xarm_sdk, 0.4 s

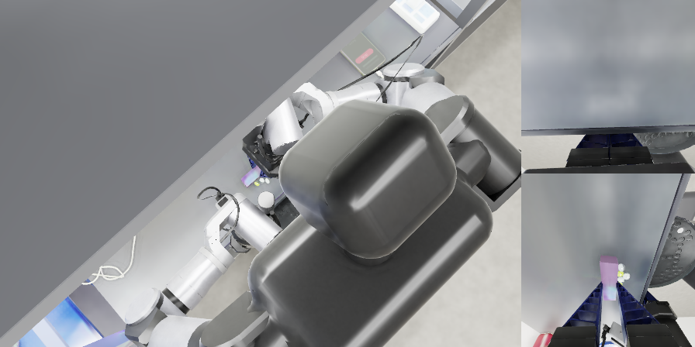R 259 -38 30, 1 15 -99, -100 1 -1, 25. L 150 79 -53, 0 0 -100, -1 -100 0, 2. Camera 75 129 1209, 14 -14 -98, -69 -73 0
right.set_servo_cartesian([258.9, -37.6, 29.5, -179.5, 8.4, -90.4])
right.set_gripper_position(208)
left.set_servo_cartesian([150.0, 79.1, -53.2, -179.8, -0.1, -0.5])
left.set_gripper_position(17)

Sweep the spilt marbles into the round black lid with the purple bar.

right.set_servo_cartesian([217.9, -37.8, 29.3, -179.6, 8.2, -90.2])
right.set_gripper_position(0)
left.set_servo_cartesian([150.0, 79.1, -53.2, -179.9, -0.1, -0.5])
left.set_gripper_position(0)
